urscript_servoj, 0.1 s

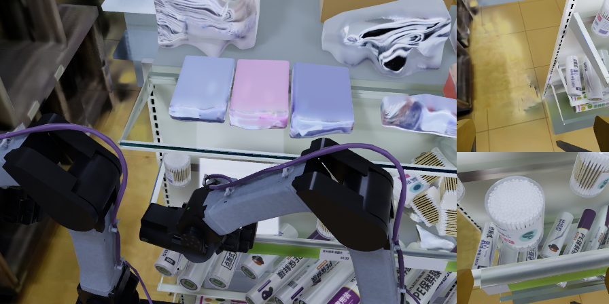R joints 78 108 67 -45 51 85, 194 75 88, 77 -12 -63, -15 -99 1, 91. L joints 84 84 61 -73 49 96, 149 438 175, 75 -15 -65, -18 -98 1, 84. Camera -354 -2 846, 69 8 -71, 12 -99 0
servoj([1.3654, 1.8904, 1.1727, -0.7930, 0.8868, 1.4800]) # right
rq_move(6) # right
servoj([1.4597, 1.4648, 1.0696, -1.2692, 0.8609, 1.6784]) # left
rq_move(26) # left

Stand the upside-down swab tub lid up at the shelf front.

servoj([1.3307, 1.9396, 1.2247, -0.7609, 0.9111, 1.4391]) # right
rq_move(3) # right
rq_move(24) # left
